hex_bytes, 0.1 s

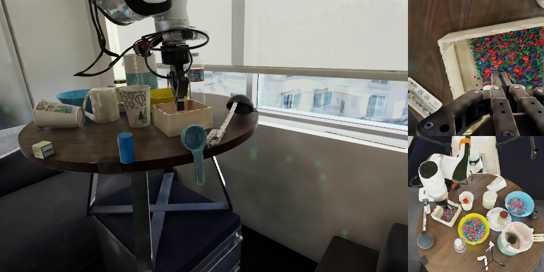R -74 169 672, 2 100 -2, -34 3 94, 6. Camera 234, -1 36 93, 100 3 0

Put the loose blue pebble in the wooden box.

8007FE835800800800FFB
